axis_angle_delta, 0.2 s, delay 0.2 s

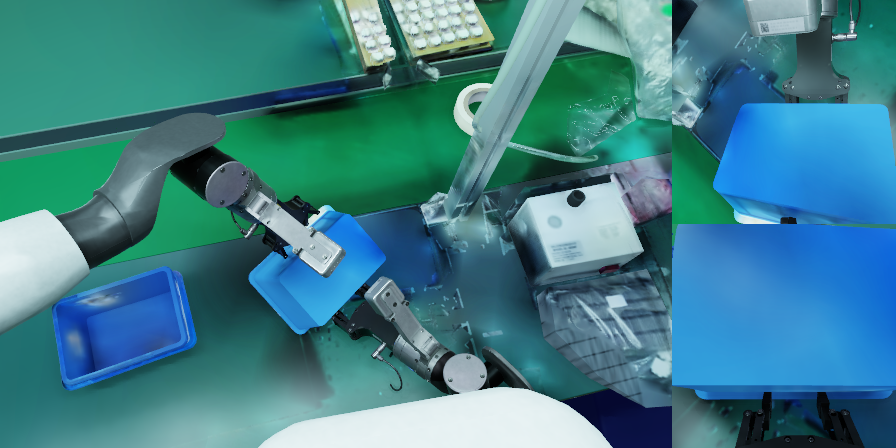R 350 -45 13, 75 51 -42, 56 -83 0, 44. L 441 8 120, 0 -38 -92, -60 74 -31, 0. Camera 107 28 833, 43 -10 -90, -22 -97 0

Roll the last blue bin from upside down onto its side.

right position: -0.1 -0.2 0.6; rotation: 0.49 -0.87 -0.01 1.1; gripper: 4.4
left position: -1.8 -1.0 0.6; rotation: 0.16 0.80 -0.58 1.0
